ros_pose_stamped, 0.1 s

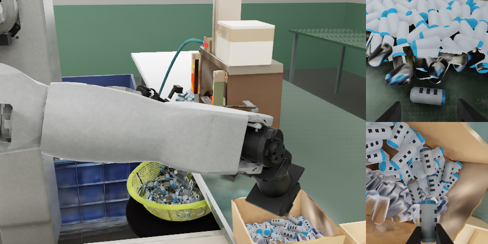R 609 -544 117, 44 31 -84, 69 49 54, 13. L 566 245 26, 81 20 -54, 24 -97 0, 47. Camera 297 -1098 527, 18 92 -35, 98 -19 0
right_pose: {position: {x: 0.6094, y: -0.5442, z: 0.1165}, orientation: {x: 0.442, y: 0.852, z: 0.249, w: 0.132}}
right_gripper: {position: 0.0128}
left_pose: {position: {x: 0.5660, y: 0.2445, z: 0.0258}, orientation: {x: -0.872, y: -0.107, z: -0.474, w: 0.058}}
left_gripper: {position: 0.0467}

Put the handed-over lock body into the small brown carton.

right_pose: {position: {x: 0.6063, y: -0.5430, z: 0.0807}, orientation: {x: 0.444, y: 0.852, z: 0.245, w: 0.131}}
right_gripper: {position: 0.0000}
left_pose: {position: {x: 0.5791, y: 0.2485, z: 0.0185}, orientation: {x: -0.871, y: -0.105, z: -0.476, w: 0.057}}
left_gripper: {position: 0.0487}
